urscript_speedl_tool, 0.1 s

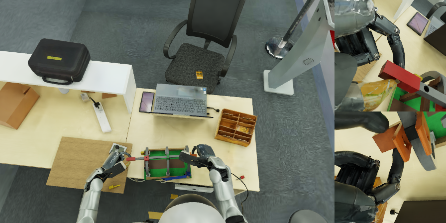R 152 1176 335, -39 92 2, -5 -4 100, 21, tips 28 113 124, 18 141 135, 2 107 74, -19 110 78, -39 109 74. L -179 1155 313, 86 50 8, 7 3 -100, 15, tips 56 -117 111, 56 -140 128, 28 -105 68, 7 -114 72, -12 -119 68. Camera 1320, 1 89 46, 100 -1 0

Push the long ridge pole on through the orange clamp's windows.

speedl(in_tool([0.000, 0.000, 0.000, 0.00, 0.00, 0.00]), a=5) # right
rq_move(255) # right
set_thumb([0.000, 0.000, 0.000]) # right
set_index([0.000, 0.000, 0.000]) # right
set_middle([0.000, 0.000, 0.000]) # right
set_ring([0.000, 0.000, 0.000]) # right
set_little([0.000, 0.000, 0.000]) # right
speedl(in_tool([0.007, 0.002, 0.007, 0.00, 0.00, 0.00]), a=5) # left
rq_move(255) # left
set_thumb([0.000, 0.000, 0.000]) # left
set_index([0.000, 0.000, 0.000]) # left
set_middle([0.000, 0.000, 0.000]) # left
set_ring([0.000, 0.000, 0.000]) # left
set_little([0.000, 0.000, 0.000]) # left
